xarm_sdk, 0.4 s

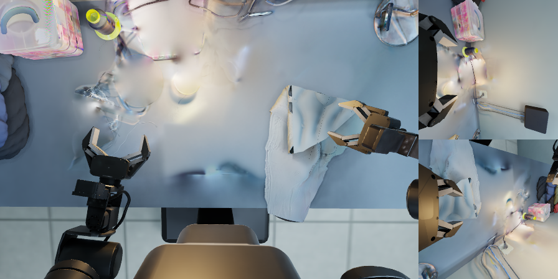R 263 -295 167, 26 55 -80, 96 -26 13, 64. L 250 221 209, 95 -15 -28, -15 -99 0, 107. Camera 301 4 850, -13 2 -99, 0 -100 -2
right.set_servo_cartesian([263.4, -295.2, 167.3, 170.6, -36.1, 80.6])
right.set_gripper_position(511)
left.set_servo_cartesian([250.2, 221.1, 209.0, 179.2, -73.5, -7.9])
left.set_gripper_position(850)

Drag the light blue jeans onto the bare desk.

right.set_servo_cartesian([234.5, -288.6, 148.9, 173.3, -29.8, 96.5])
right.set_gripper_position(377)
